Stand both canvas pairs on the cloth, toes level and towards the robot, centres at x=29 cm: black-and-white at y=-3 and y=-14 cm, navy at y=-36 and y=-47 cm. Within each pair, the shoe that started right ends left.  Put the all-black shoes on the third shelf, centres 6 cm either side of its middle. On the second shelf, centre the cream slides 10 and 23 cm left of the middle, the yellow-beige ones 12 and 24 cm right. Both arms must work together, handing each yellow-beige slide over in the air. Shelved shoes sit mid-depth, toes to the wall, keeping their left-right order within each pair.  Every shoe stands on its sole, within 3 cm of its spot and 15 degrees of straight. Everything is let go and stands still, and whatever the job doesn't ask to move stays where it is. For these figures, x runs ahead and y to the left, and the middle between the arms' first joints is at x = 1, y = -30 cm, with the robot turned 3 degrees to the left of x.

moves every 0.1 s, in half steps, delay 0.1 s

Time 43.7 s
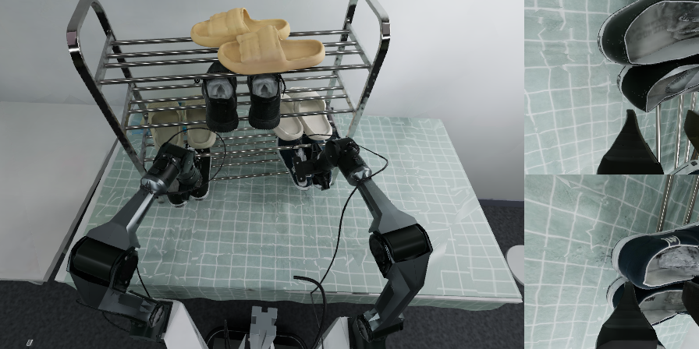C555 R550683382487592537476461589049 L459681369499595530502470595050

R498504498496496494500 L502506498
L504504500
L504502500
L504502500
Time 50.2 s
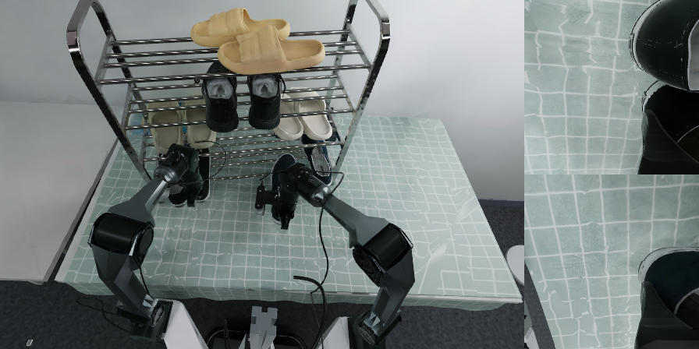C555 R524697346496600503514498599017 L459698368499600508496492600017

R449484454501536510490 L500496506
R444486450501540512490 L500496506
R455486465503530512490 L500496506
R456488467503534512490 L500496506
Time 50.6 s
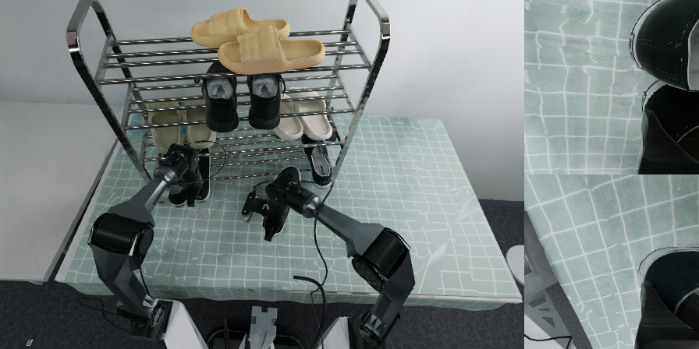C555 R517697337496600501535501594017 L459698368499600508496492600017

R453488465501536514490 L500496506
R458490467501546514490 L500496506
R462492467499548514490 L500498504
R476492478499550512490
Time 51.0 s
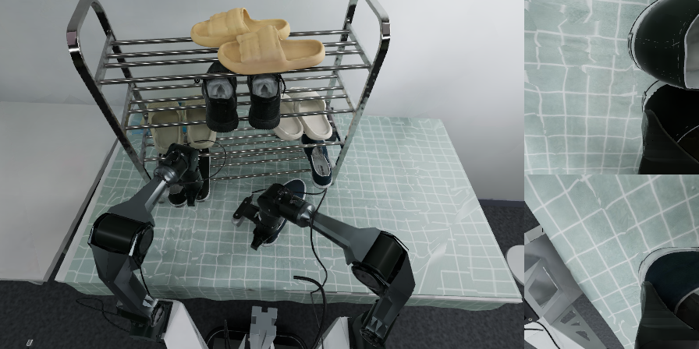C555 R511698330493600500555504584017 L459698369499600508496492600017

R487492487501550512490
R500492496501548510490 L506494473500504500490
R506492504501548510490 L514488447500506500490
R515494511501548510490 L523488424500522500490
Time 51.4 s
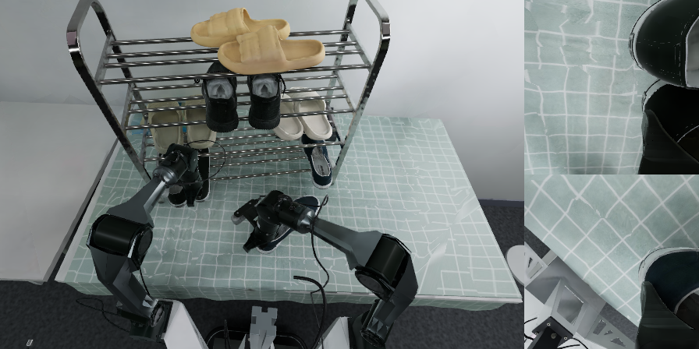C555 R511699327492600500576506565016 L459696366499600509497491600017

R521494517501548510490 L528492416498536502490
R515492515503534508490 L518498443498530502490
R522492521503534508490 L515502455498536504490
R528492524503538508490 L515502455498542504490
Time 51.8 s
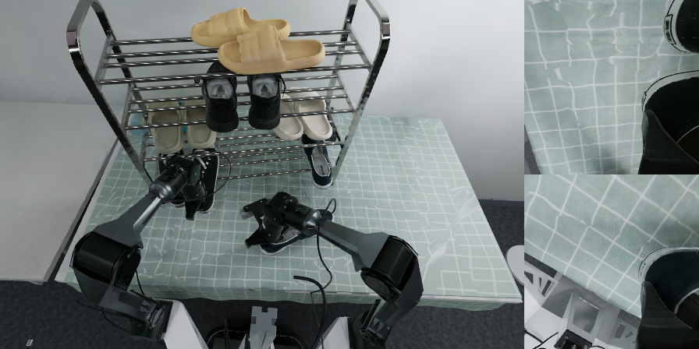C555 R514700328491600500588508546016 L463694355501600509512491599017

R538494529503546508490 L515504455498550504490
R542494531503550508490 L513504461498554506490
R544494533503550508490 L512506473498554506490
R544496533503550508490 L511506479498554506490
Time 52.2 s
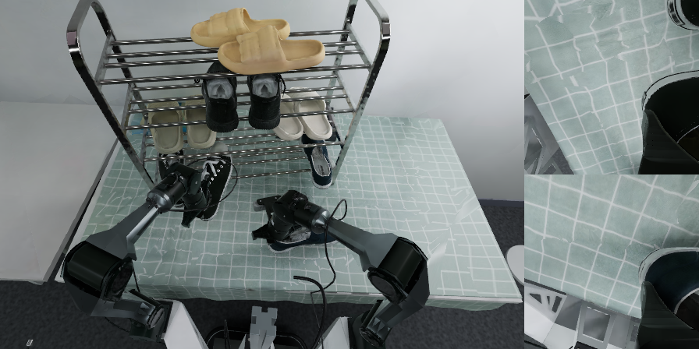C555 R521701332490599502597510521016 L466693349501600509538492592017

R547496535502550506490 L507508487498554506490
R549496535502550506490 L507508491498556506490
R551494534502550506490 L508510495498556504490
R553494534502550506490 L508512499496554504490
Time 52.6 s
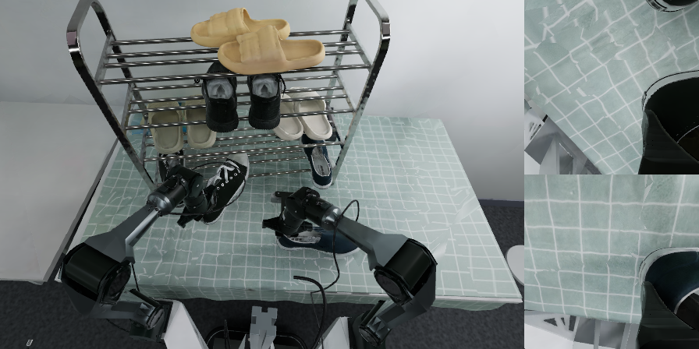C555 R528701337489599504599511493016 L466693347501600508563493577017

R555494534502550506490 L508514503496554504490
R555494534502550504490 L511514507496552504490
R557494534502550504490 L511516511496552504490
R557492534502548504490 L513516513496552504490
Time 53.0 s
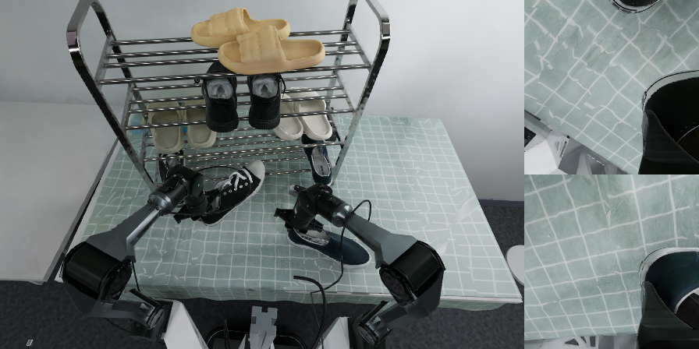C555 R537701342489599506593512465016 L467694348500600507583496556017

R559492534502548502490 L513518515494554504490
R558492532502548502490 L513518517494554502490
R560492532502550502490 L511518517494552502490
R562492532504550500490 L511518515494552502490
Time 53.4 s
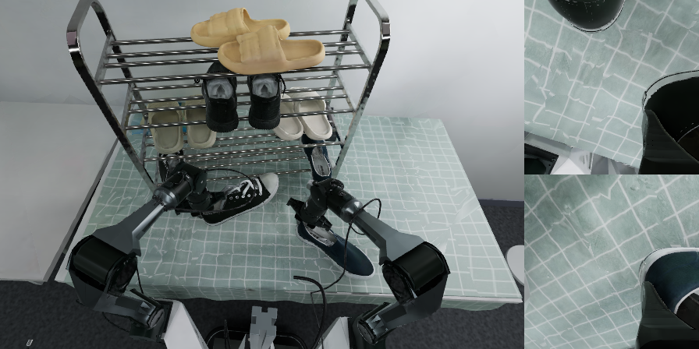C555 R545701347490599508579513440016 L468695350499600506596499529017

R564492529504548500490 L509518515496550502490
R564492529502548500490 L509520515496552502490
R562492530502548500490 L509520515496552502490
R562492532502550500490 L511520519496552502490
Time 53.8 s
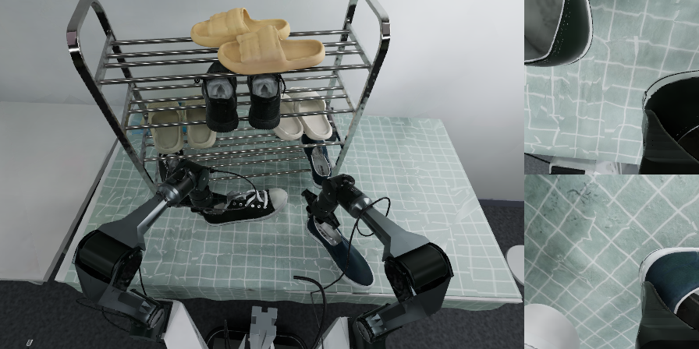C555 R555701351493599510559512420016 L468696352498600505600502500017

R561492534502550500490 L511520519496550502490
R560494532502550500490 L509520519496550502490
R562498530500548500490 L509520519494550502490
R562500528500548500490 L509520519494550500490
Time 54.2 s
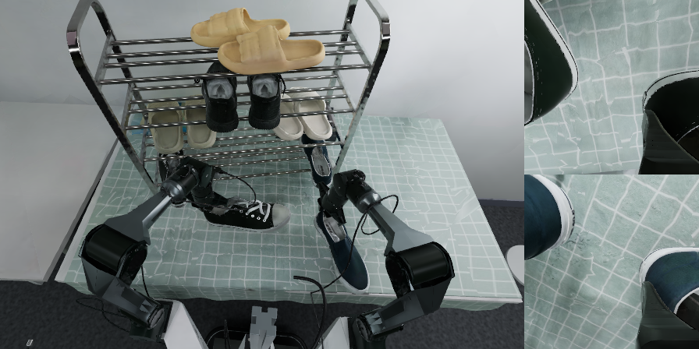C555 R564700357495599512534513407016 L469697356497600506596504472017

R562504528498548498490 L507522518494550500490
R560506528498550498490 L507524514494550500490
R560514530496548498490 L507524514494552502490
R558522532494546500490 L507524516494552502490
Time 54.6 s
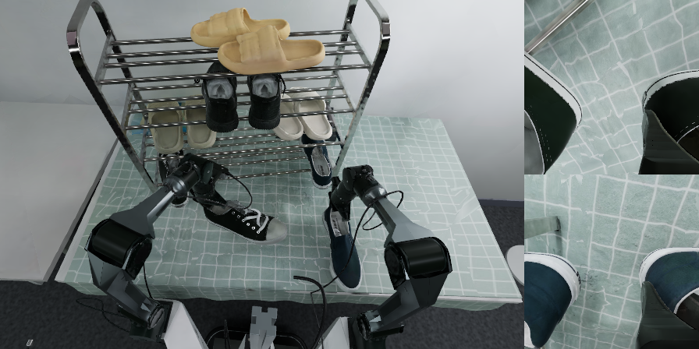C555 R572702362499599512507512401016 L470699359497600506584506446017

R547534535492534501490 L505524516494550500490
R535542536490522499490 L503526516492550501490
R520544531492510499490 L503526514492550501490
R512542525494504500490 L503526512492550501490
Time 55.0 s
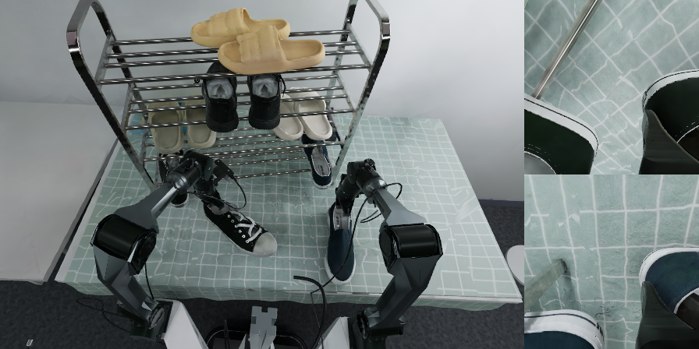C555 R578710368500600507491507401016 L469700363498600507565507425017

R509526515 L503528512492550501490
R507508512 L503528512492552503490
R505496508 L503528510492552503490
R504496506 L501528510490550503490
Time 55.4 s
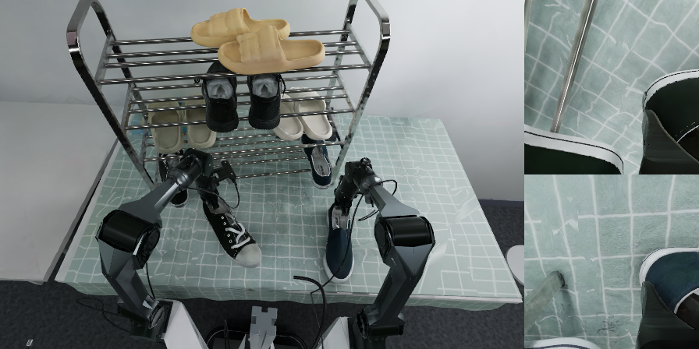C555 R579713369501600505491505401016 L469701367498600508541508409017

R504496506 L499528510490550501490
R504496506 L499530510490550501490
R504496506 L499530508490552503490
R504494504 L499530508490552503490
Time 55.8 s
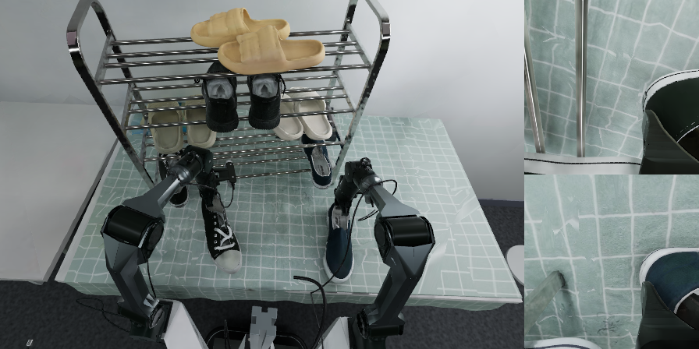C555 R579713369501600505491505401016 L469703371499600509513509401017

R504494504 L499530510490550503490
R504496504 L497528508490548503490
R502496504 L498526500490534501490
R502496504 L498526498490528501490
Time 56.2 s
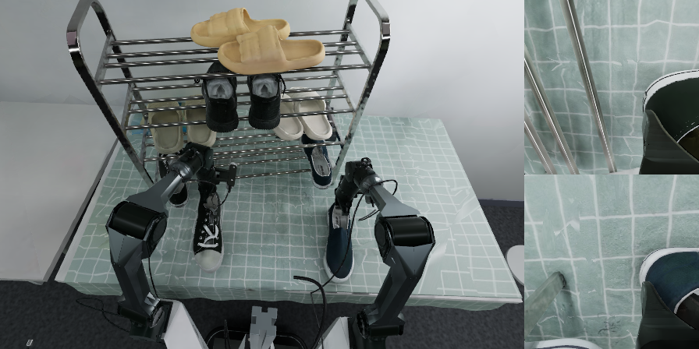C555 R579713369501600505490505401016 L469704375501599510487510401017

R502496504 L498526498490526501490
R502496502 L496526500490530501490
R502496502 L496526496490522501490
R502496502 L496526496488520503490
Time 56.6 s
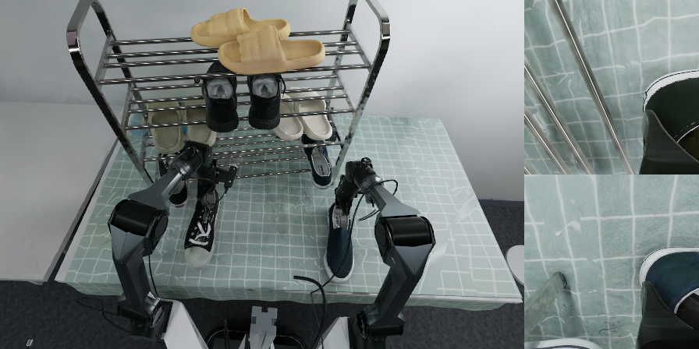C555 R579713369501600505491505401016 L468704377502599511473511404016

R500496502 L498526496488520503490
R500496502 L497524492488516501490
L495524484488510501490
L495524480486504501490
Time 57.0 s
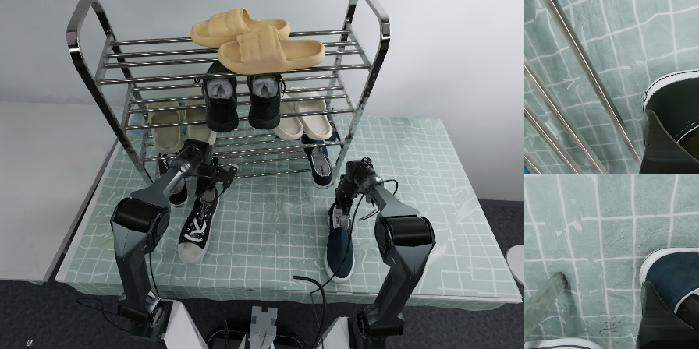C555 R579713370501600505491505401016 L469705379502599512465512407016

L497524480486502501490
L496524478486500501490
L496524478486500501490
L497524480486500501490
L497524480486502501490
L496524478486502501490
L497524480486500501490
L497524480486500501490
L497524480486500501490
L496524478486500501490
L488532479486502503490
L481540481484504503490
L477544482484506503490
L475546482482506503490
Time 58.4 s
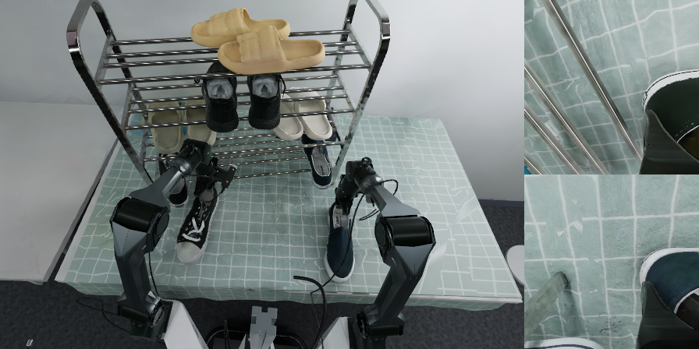C555 R579713370501600506491506401016 L467706380502599511464511407016

L480542479484506501490
L485540481484504501490
L487538485486502501490
L491536485486502501490
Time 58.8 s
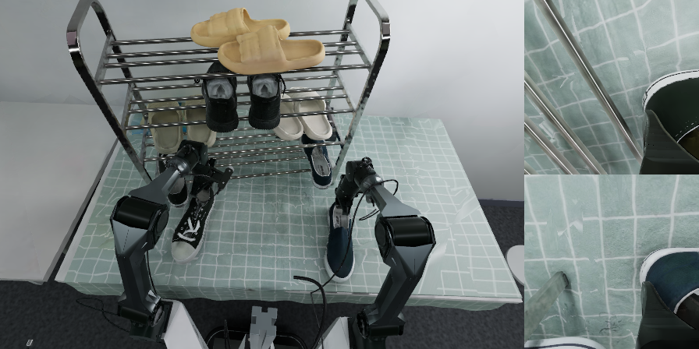C555 R579713370501600506491506401016 L465708380502599510462510408016

L489536487486502501490
L489534489486502501490
L491532489486500501490
L493528486488500501490
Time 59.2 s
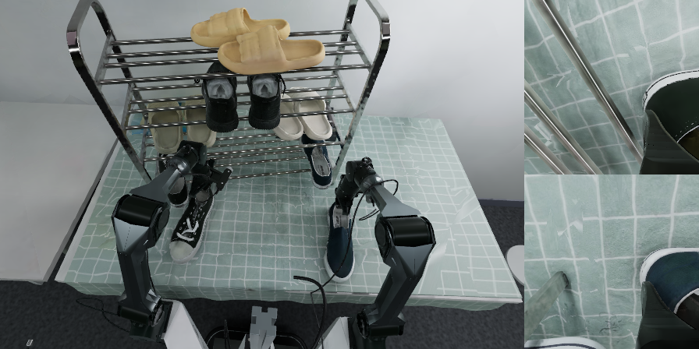C555 R579713370500600506491506401016 L463710381502600509462509408016

L497524482488500499490
L497524482488500499490
L497524480488502501490
L497524480488502501490
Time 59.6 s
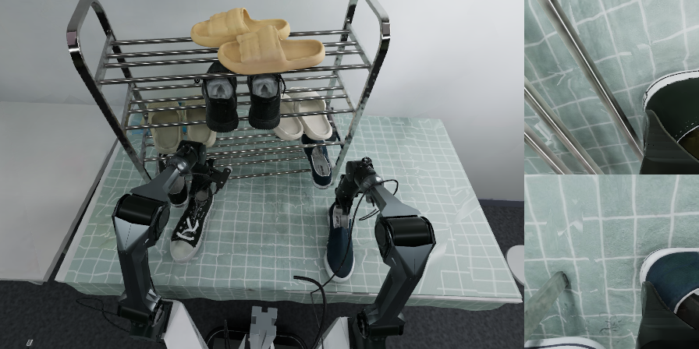C555 R579713370500600506491506401016 L463710382502600509463510408016

L497524480488502501490
L497524480486502501490
L496524478486502501490
L496524478486502501490
L496524478486502501490
L496524478486500501490
L496524478486500501490
L496524478486500501490
R500500500500500498516 L496530470484502501490
R500500500500500498516 L495536462480502501490
R500500500500502500512 L495532464482500501515
R500504498 L496526470484500501515
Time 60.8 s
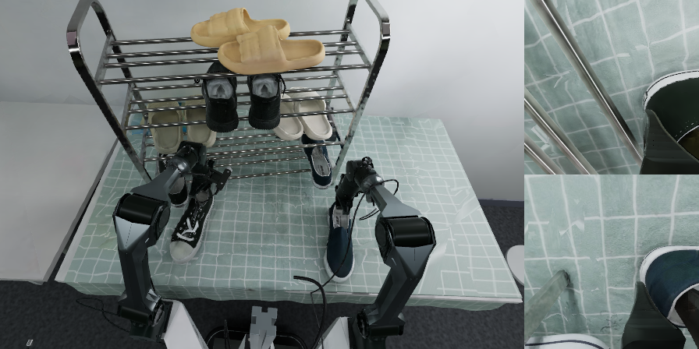C555 R579712370500600507491507401030 L463712381502600508462508408018

R500508496 L496522474486500501511
R500508496 L496522474486502503500
R500508496 L496522474486502503500
R502510496 L496522472486502501500
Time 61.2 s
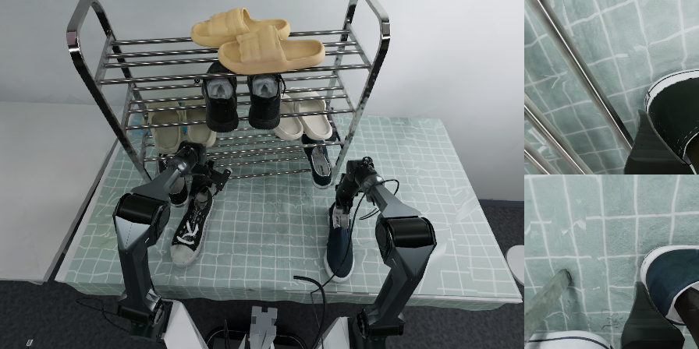C555 R579712370500600507491507401030 L463712381502600508462508408029

R500494494500500498508 L496522474486502501500
R499476492502500498508 L496522474486502503500
R499460488504500498511 L496510466490500501514
R499452486506500498508 L495500460492500501514
R495440488510498497508 L495492454494502500518
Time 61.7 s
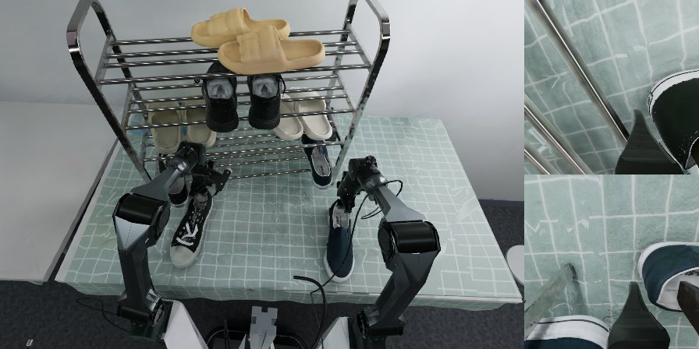C555 R579705369500599510491510401043 L463711380502600508462508408042

R493434492512496497505 L495486456498502500512
R483432509516488499500 L497488454498502500511
R472436526516480499500 L497492454498502500506
R466444533516476497500 L497496456
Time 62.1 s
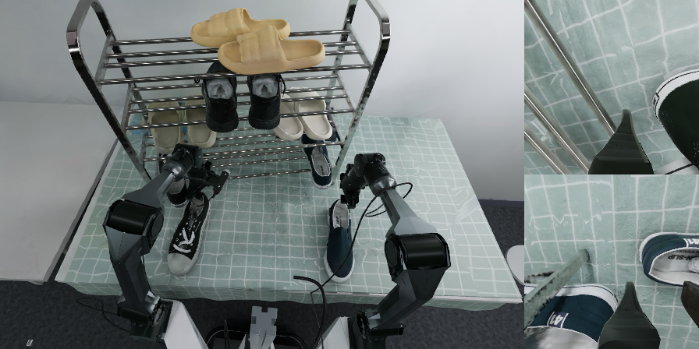C555 R577692370499598520494520402047 L462706376503599512462512408059

R457454541516474497500 L497490454500500500491
R451462548516472499500 L497482454506500500491
R451470548514474499500 L499480458508500499500
R451492546510476499500 L505478464512492495500
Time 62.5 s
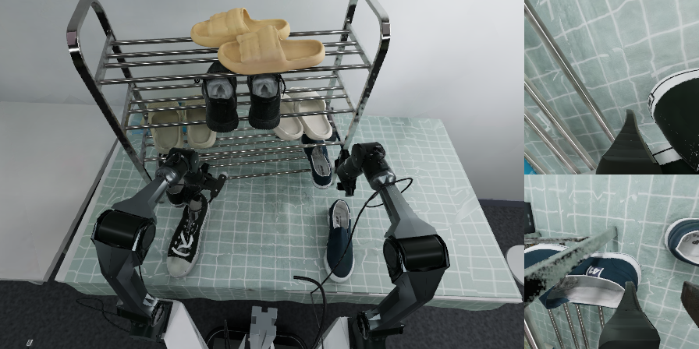C555 R571682378496595531508531405047 L462701371504598518462518409050

R449506546506478498500 L510476467512484493500
R462516531502484498500 L514478473509470489500
R477518518500490498500 L517482479507456485500
R488518507 L515486483505450484500
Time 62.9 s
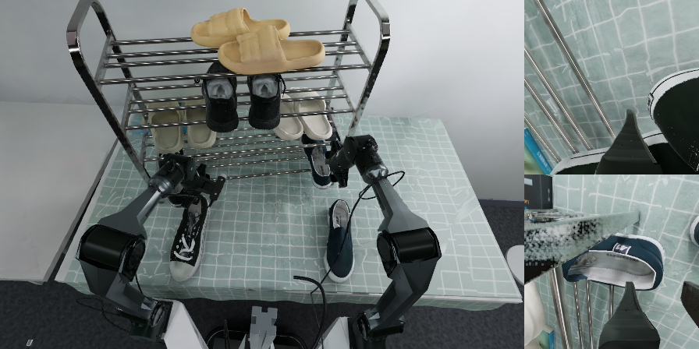C555 R565681383494594533517534407047 L463696368505596526472526408050

R492518507 L513488485505446482500
R492516507 L509490487503446482500
R492516507 L507492487501446482500
R492518507 L507492489499448482500
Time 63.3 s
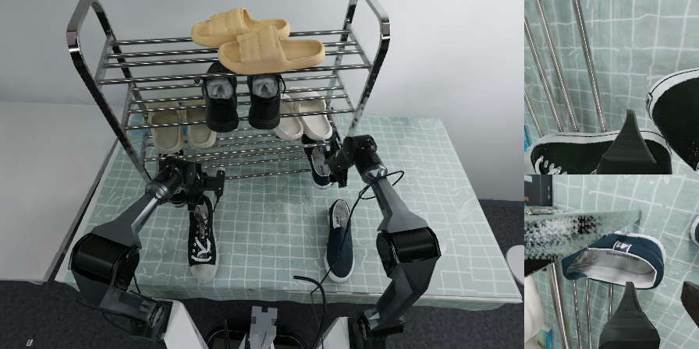C555 R565681383494594533517534408047 L464692366505595530502530405050

R494516506 L505492490501448482500
R494516506 L505494488499448482500
R492518507 L503494488499448482500
R492518507 L503494490499448482500
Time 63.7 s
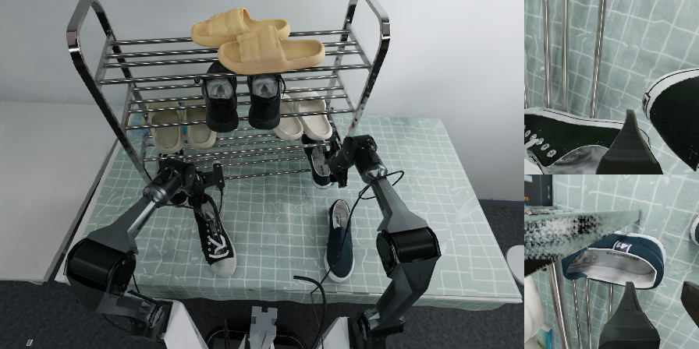C555 R565681383494594533517534408047 L464690365504595532530529409050

R492516507 L503494488499448480500
R492516507 L503494488499448480500
R494518506 L503494488499448482500
R494518506 L501494488499448482500
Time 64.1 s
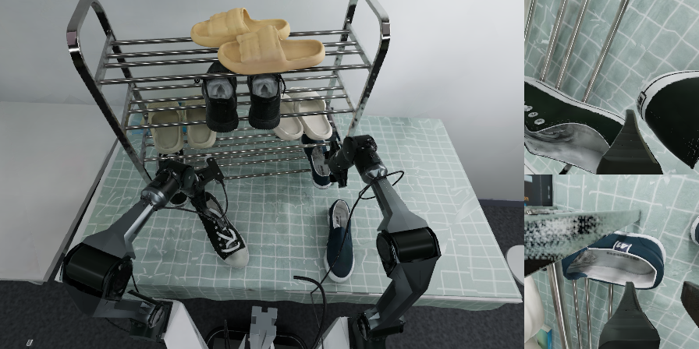C555 R565681383494594533517534408047 L464688364505594534557525422050

R494518506 L499500488497450484500
R492518507 L497502486497452484500
R492518507 L495504486495452486500
R494514506 L495504484495452486500
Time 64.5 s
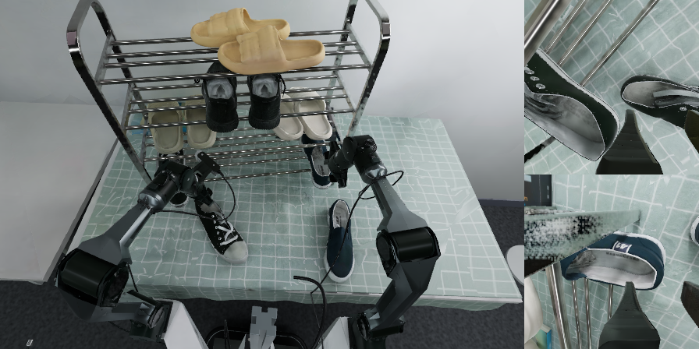C555 R565681383494594533517533407047 L464685363504593537579519442050

R494512506 L493506484493452486500
R494512506 L493506484493452486500
R494510506 L493506484493452486500
R494510506 L491506485495452486500
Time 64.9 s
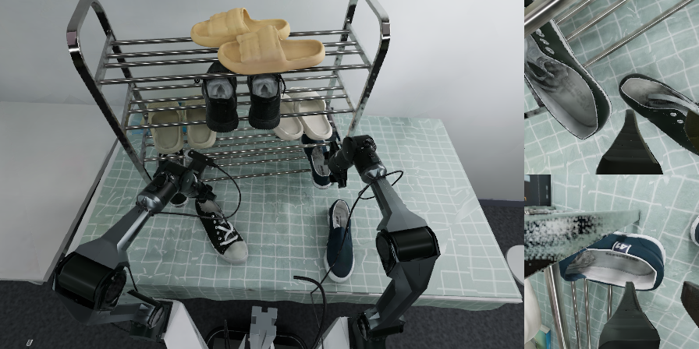C555 R565682383494594533517533407047 L463684362502593536593511466050

R496508504 L491504487495452486500
R496506504 L489504489495452486500
R496506504 L489506487495452486500
R496506504 L487506489495452486500
